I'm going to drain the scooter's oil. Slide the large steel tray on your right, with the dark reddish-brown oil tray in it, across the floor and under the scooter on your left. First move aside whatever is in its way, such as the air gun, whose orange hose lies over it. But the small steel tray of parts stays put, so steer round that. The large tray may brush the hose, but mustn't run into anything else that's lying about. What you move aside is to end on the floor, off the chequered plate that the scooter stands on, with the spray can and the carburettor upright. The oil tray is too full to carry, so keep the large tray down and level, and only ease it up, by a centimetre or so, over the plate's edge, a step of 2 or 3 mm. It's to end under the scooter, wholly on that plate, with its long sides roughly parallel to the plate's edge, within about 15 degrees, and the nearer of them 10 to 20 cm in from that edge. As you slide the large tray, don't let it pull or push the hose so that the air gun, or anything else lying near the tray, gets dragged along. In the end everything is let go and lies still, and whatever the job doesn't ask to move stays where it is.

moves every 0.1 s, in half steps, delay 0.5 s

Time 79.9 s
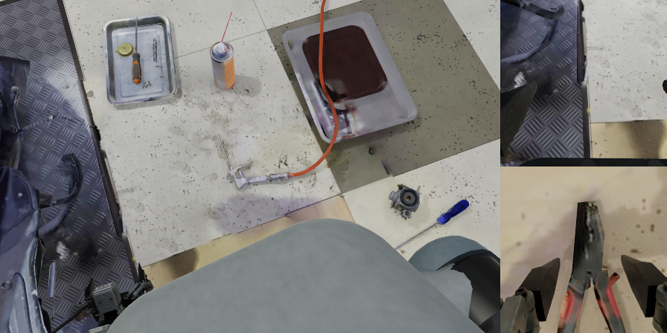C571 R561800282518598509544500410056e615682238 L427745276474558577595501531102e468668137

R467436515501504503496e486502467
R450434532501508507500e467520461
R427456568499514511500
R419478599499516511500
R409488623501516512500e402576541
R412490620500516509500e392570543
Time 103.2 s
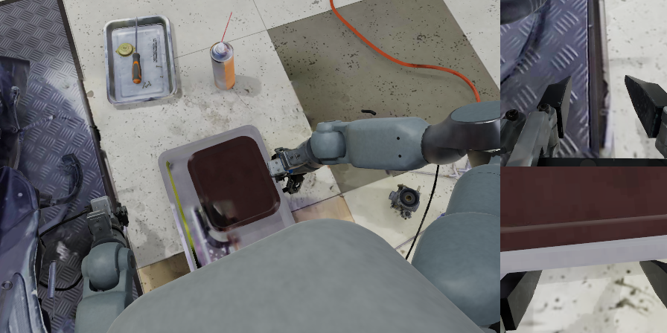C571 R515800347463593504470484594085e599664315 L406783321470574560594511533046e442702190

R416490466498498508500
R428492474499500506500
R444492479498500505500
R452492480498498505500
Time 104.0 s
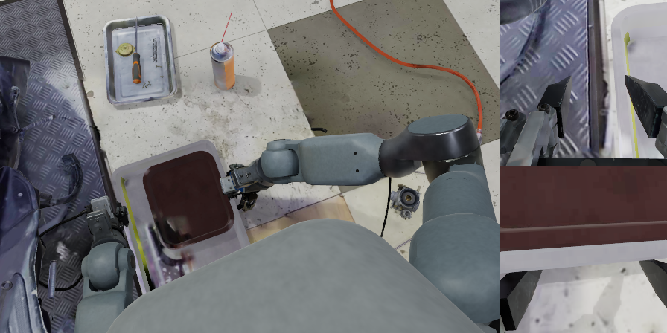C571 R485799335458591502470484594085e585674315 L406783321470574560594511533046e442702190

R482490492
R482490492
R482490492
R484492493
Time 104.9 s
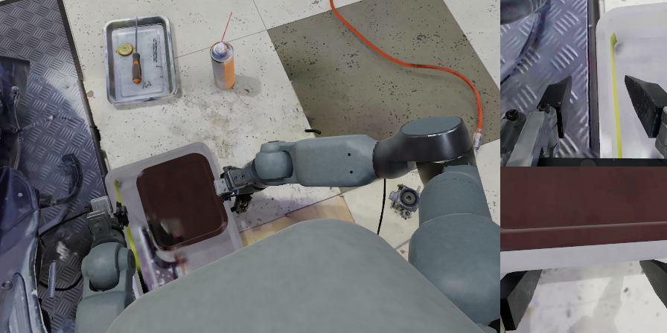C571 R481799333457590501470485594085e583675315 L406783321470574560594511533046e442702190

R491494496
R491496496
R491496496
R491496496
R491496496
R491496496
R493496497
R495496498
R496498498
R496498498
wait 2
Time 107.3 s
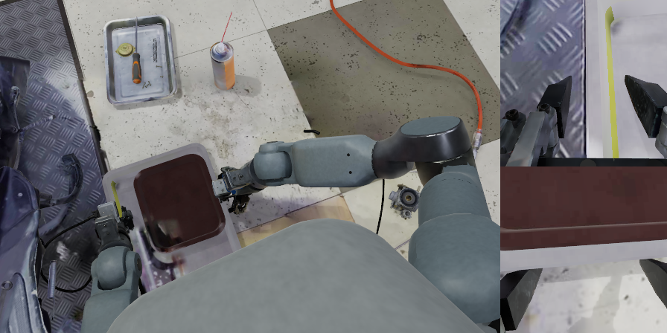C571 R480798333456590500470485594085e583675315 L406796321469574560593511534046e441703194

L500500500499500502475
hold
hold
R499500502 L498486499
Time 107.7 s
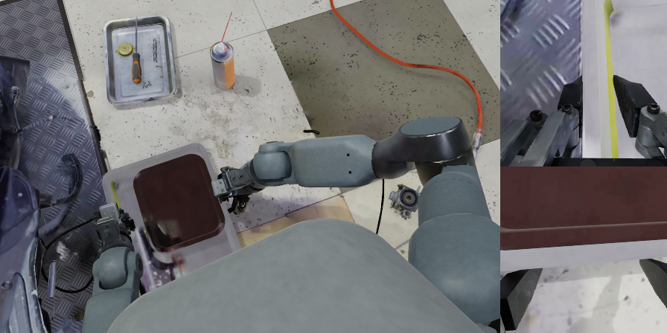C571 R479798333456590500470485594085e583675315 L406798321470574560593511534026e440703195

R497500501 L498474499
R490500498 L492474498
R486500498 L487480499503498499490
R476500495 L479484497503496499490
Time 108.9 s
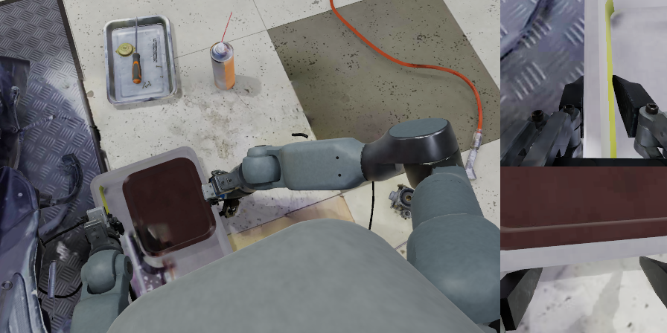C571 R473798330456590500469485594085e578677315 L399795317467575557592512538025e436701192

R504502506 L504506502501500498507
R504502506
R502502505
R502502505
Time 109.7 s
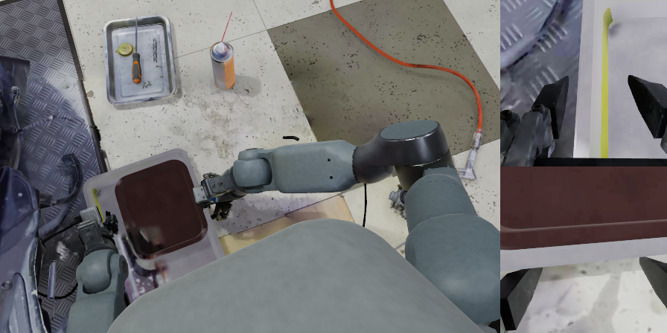C571 R468798328456590500469485594085e575679315 L395795317465574557591512541051e436701193

R502502505
R503502503
R503502503
R502502505
R502502505 L502482501
R503502503 L504464502500498500500
R483502499500502504500 L503454503502496501500
R462502491498502510500 L503456503502496501500
R445500481496502509500 L505466502499496502500
R441500480 L506470505500494500500
R431500477498500504500 L507476503e492496498
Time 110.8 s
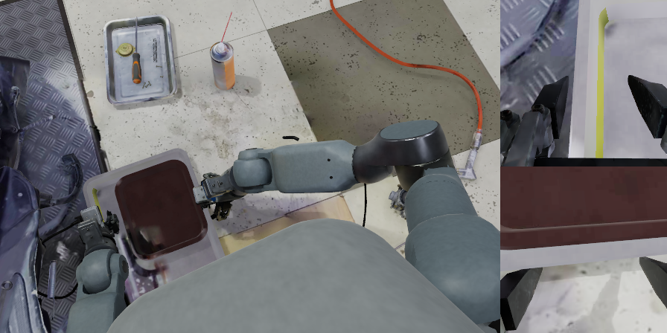C571 R468798328456590500469485594085e575679314 L396793317465574557591511541051e436701192

R424500474498500505500 L504482502500496500500e484494497
R428502474 L501486503
R434502476498500504500 L506486507501498503500
R446504480 L505492504
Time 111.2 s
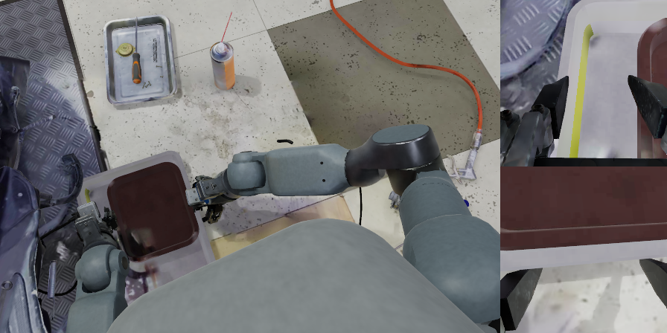C571 R460798326452588499471485594085e571681313 L397786318463574556589511544051e437701190

R455504484 L509496504500496500500
R467504489 L511498505500490500500e501504512
R475502493 L516498507500486500500e505506518
R513488506 L533496509501476494533
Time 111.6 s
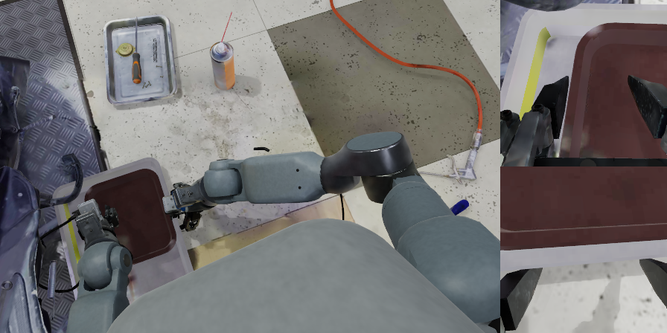C571 R445798320449586498471485594085e560684311 L398783318462574555588511546051e437701190

R544474514 L549498503503464484533
R578462527 L558500502505458480523
R600458532 L552500497504456482507e557512535
R617456538e617466514 L554502496503456479500e541508536
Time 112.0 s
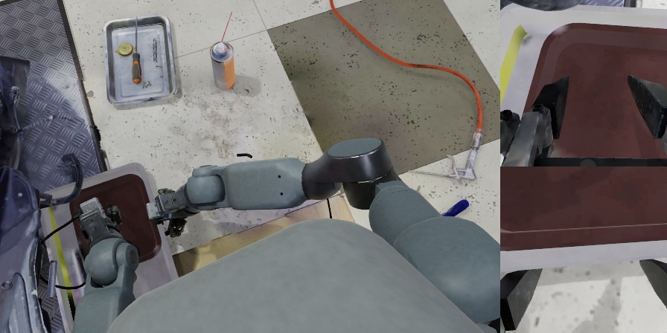C571 R436798317449586497470486594085e554686310 L400782318459574553585511551051e440702192

R625456540e620460507 L552498502504458482500
R630468542 L556498503505458480500
R629474541 L554502498503456479500e532502541
R619478539 L549500498502456481500e491500540
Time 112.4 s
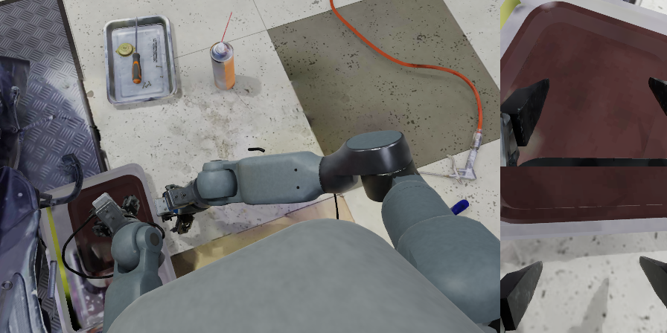C571 R445791319448585497470486594085e564683312 L410782318454578543569501572084e453705198

R610480539 L550496505503460484500
R594484534 L553496504503458484500
R586486533 L556500502504458482500e475498541
R573490527 L553498504504460482500e471496539
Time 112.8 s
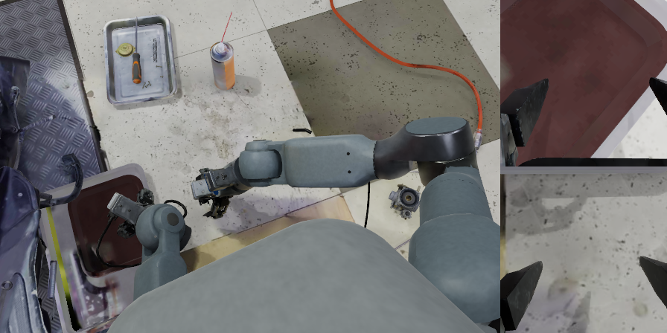C571 R468782327448585497470486594085e586674315 L422783317455584530542490590084e464706206

R564492527e541478483 L548498502503460484500
R540498518e525492485 L548496505504458482500
R524506509 L555498501502458481500e480494535
R515510500 L527498504502478492500e481496522
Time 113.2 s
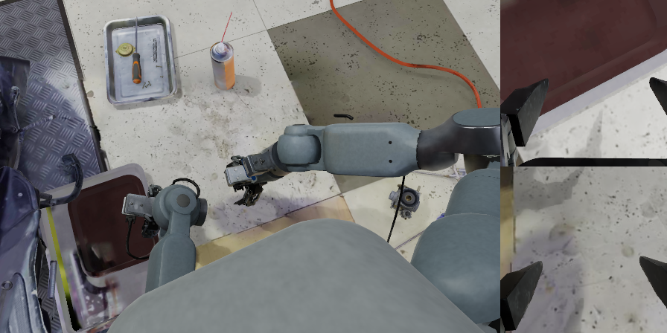C571 R487777333448585496470486594085e600665314 L433784316460590517507484598084e462706214

R516510503 L502498505
R516510503 L496500500
R516510503
R516510503
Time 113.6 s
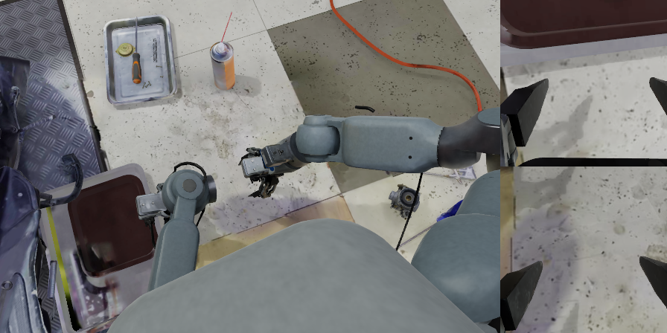C571 R495774337447585497470485594085e606661312 L445784316469595508473483595084e459706220

R515508505
R515508505
R514508504
R514508504
R514508504
R509506504
R505504502
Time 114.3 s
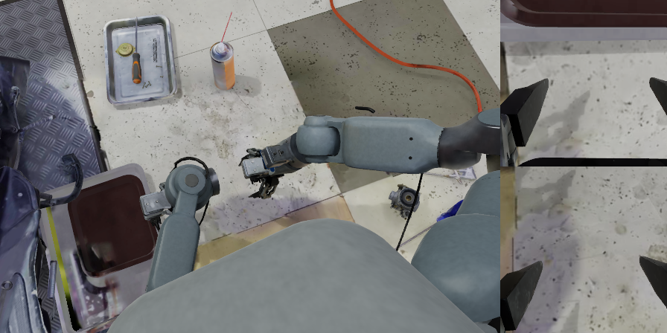C571 R495774336447585497470485594085e607662311 L447784316471595507468483593084e457705223

R504502502
R504502500
hold
hold
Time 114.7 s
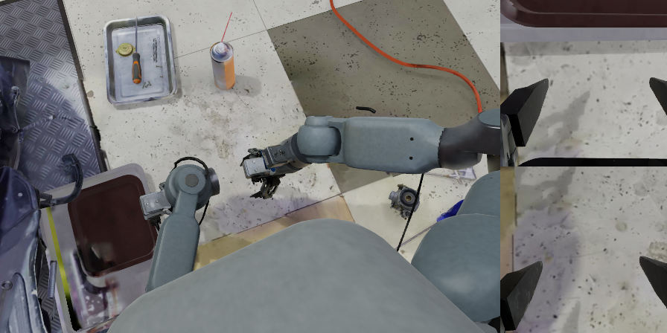C571 R496775337448586497471486594085e607661311 L447784317470595507468483593084e457705223

hold
hold
L493520501
L486542502
L479556502
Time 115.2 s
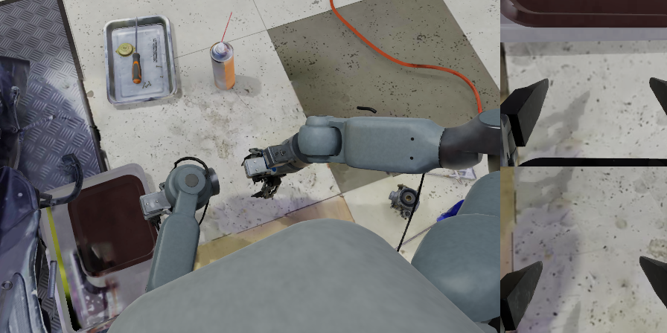C571 R497775337448586497471486595085e607661311 L447784316470595507468483593084e457705223

L479558502e474494519
L481550502e469494519
L477542503
L474520499
L465502495
L447496491497498507500e460494501
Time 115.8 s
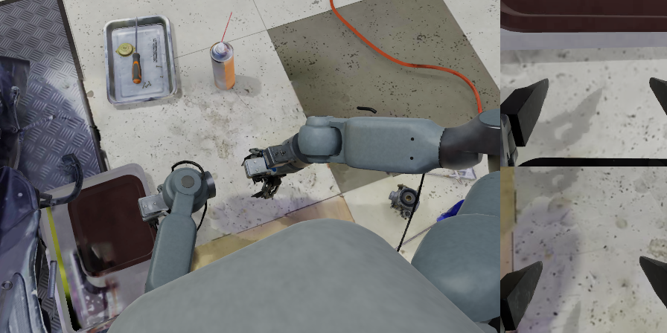C571 R497775337449586497471486595085e607661311 L444792317471595507468483593084e457705224

L442498482494498513500e459494503
L419498474493500519500
L405500467492498523500
L402500464492498523500
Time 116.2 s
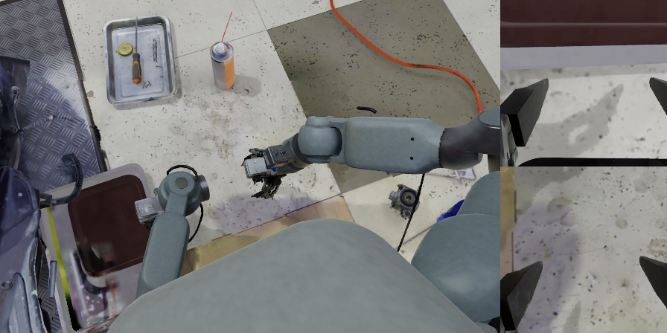C571 R497775337449586497471486595085e607661311 L439798317470595507468484593084e452704226

L408500465492498523500
L407500464490500522500
L401500461489498524500
L394498458491498524500
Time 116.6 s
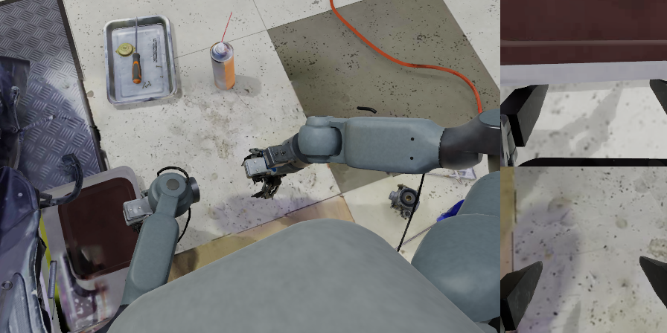C571 R497775337449586497471486595085e607661311 L428797314463593503469484594085e446703226

L405498463492498523500
L409496467492500523500e496500498
L406496466492500523500e500500500
L416498466491498520500
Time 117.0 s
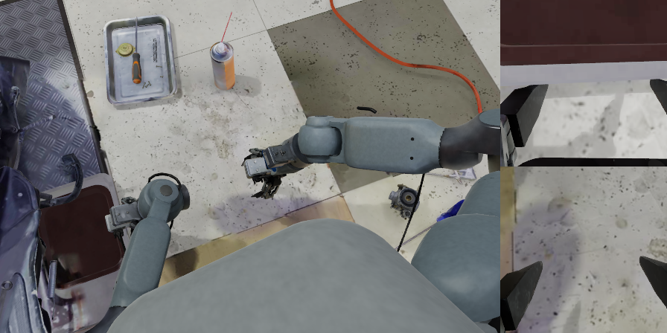C571 R497775337449586497471486595085e607661311 L412797308450586498472485595085e441702225

L425500468492498518500
L428496474494498517500
L436494477495500515500
L450494484495500511500
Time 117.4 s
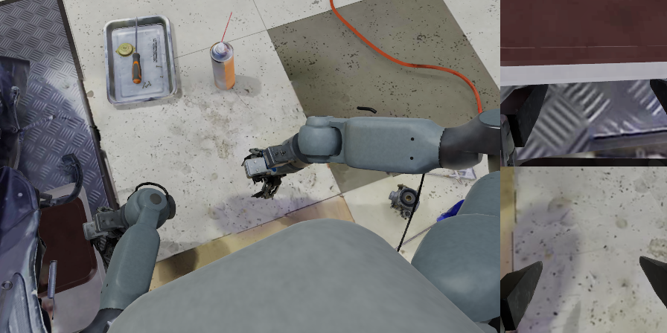C571 R497775337449586497471486595085e607661311 L394797301437577493474487596085e438702225

L461494489497500507500e504502500
L473494496e506502496
L487498499
L496498500
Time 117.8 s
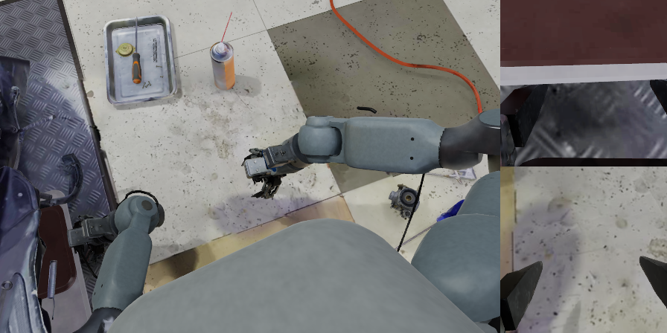C571 R497775337449586497471486595085e607661311 L381797295429569489475489596085e437701226

L496498500
hold
hold
hold
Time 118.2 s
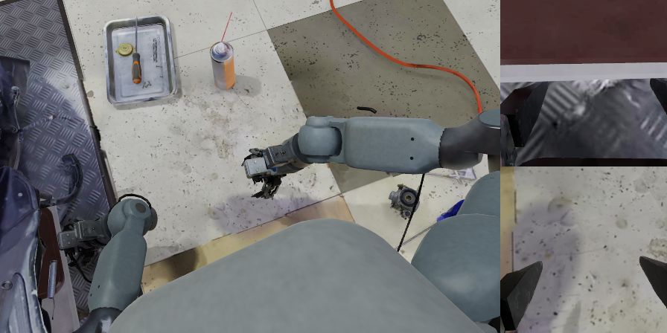C571 R497775337449586497471486595085e607661311 L375796294426566488475490596085e437701226

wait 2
L515492507
L534486513
L555482523
L572484526
L572486526
L567488522e542508504
L558490518e543508502
L557496511
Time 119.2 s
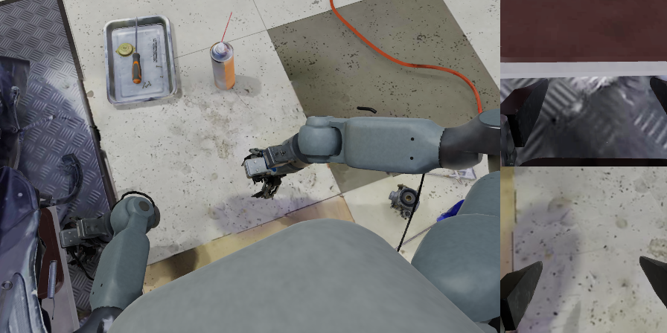C571 R497775337449586497471486595085e607661311 L378794295425565487475489596085e438701226

L531498503
L517502501
L510506498
L510506498
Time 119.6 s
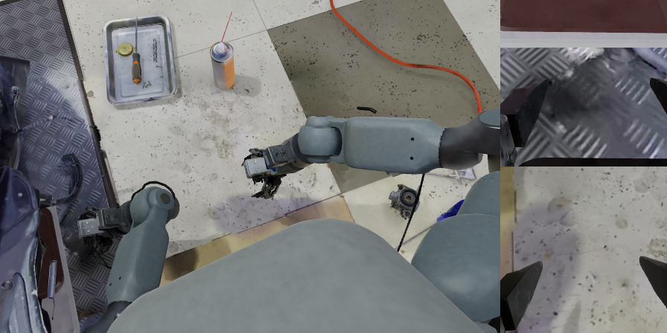C571 R497775337449586497471486595085e607661311 L389790300424564488476489596085e443702228

L510506498
L510504498
L510504498
L509504500
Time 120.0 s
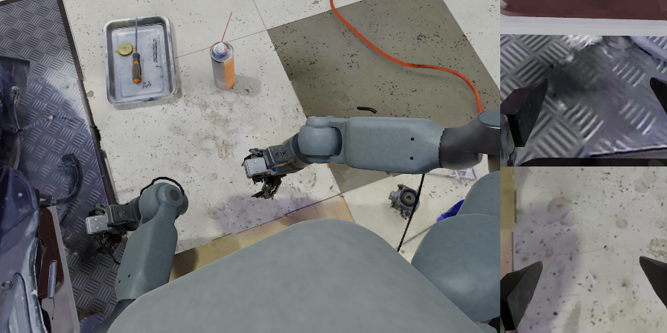C571 R497775337449586497471486595085e607661311 L394789301425565488475489596085e446703229

L509504500
L509504500
L507504499
L507504499
L505502498
L504502500
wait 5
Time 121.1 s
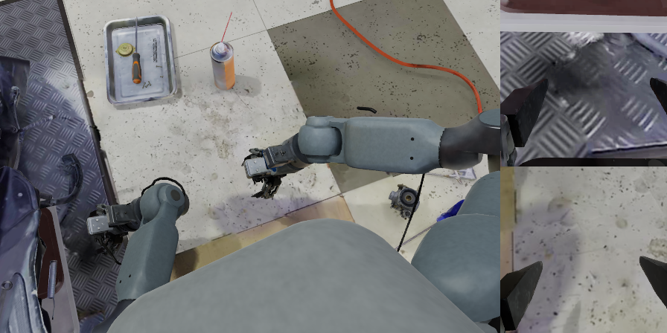C571 R497775337449586497471486595085e607661311 L394789301425566488475489596085e446703229

hold
hold
hold
hold
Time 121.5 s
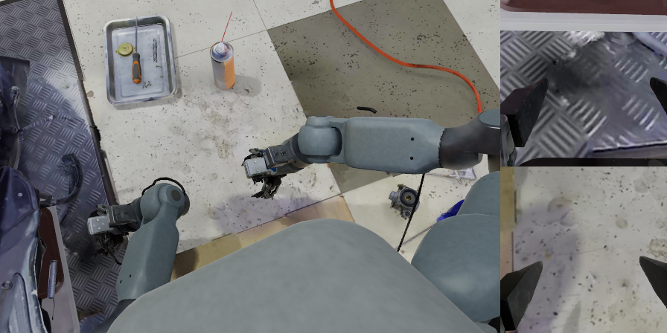C571 R497775337449586497471486595085e607661311 L395789301426566488475490596085e446703229

hold
hold
hold
hold
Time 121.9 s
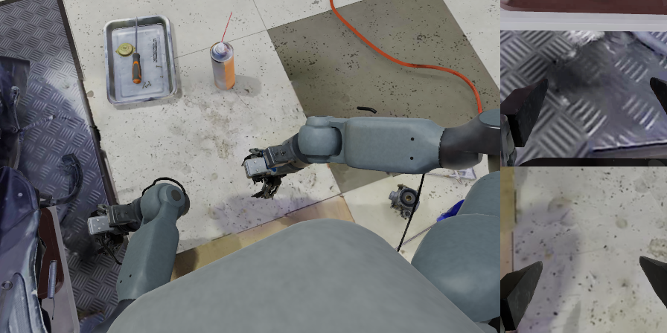C571 R497775337449586497471486595085e607661311 L395789301426566488475490596085e446703229

hold
hold
hold
hold
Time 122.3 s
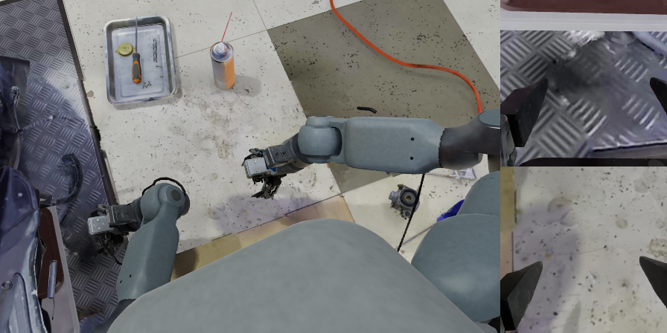C571 R497775337449586497471486595085e607661311 L395789301426566488475490596085e446703229

done
